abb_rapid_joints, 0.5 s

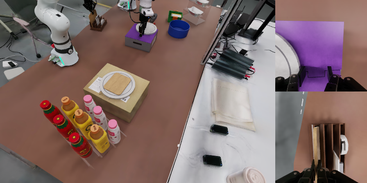R joints 77 16 31 -123 -25 132 23, -140 2 122, 17 3 -98, 96 23 18, 7. L joints -68 37 16 -92 -18 132 -49, 415 -62 118, 1 -11 -99, 9 -99 11, 45. Camera 846 -1122 841, -22 55 -80, 90 44 6
T_ROB_R: MoveAbsJ [77.4,16.2,31.1,-123.2,-24.6,131.6,23.1], vmax, fine, tool0;
T_ROB_R: g_MoveTo 6.9;
T_ROB_L: MoveAbsJ [-68.3,36.9,15.6,-91.9,-18.1,132.0,-48.8], vmax, fine, tool0;
T_ROB_L: g_MoveTo 44.7;

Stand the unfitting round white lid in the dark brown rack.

T_ROB_R: MoveAbsJ [77.7,15.8,31.1,-123.4,-25.0,131.4,23.5], vmax, fine, tool0;
T_ROB_R: g_MoveTo 26.7;
T_ROB_L: MoveAbsJ [-67.9,31.4,15.6,-95.7,-19.4,132.7,-46.9], vmax, fine, tool0;
T_ROB_L: g_MoveTo 45.0;
